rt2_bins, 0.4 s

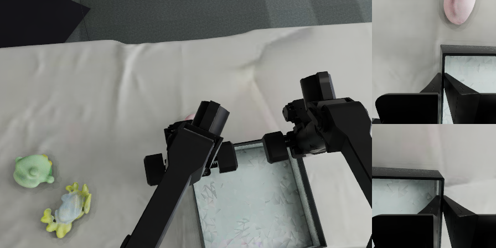R 452 -239 109, 13 1 -99, 9 -100 0, 2. L 433 13 111, 17 2 -99, 8 -100 -1, 2. Camera 204 46 944, 37 -4 -93, -11 -99 0

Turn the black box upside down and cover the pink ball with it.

0 132 130 140 128 116 127 255 134 131 140 128 117 127 255
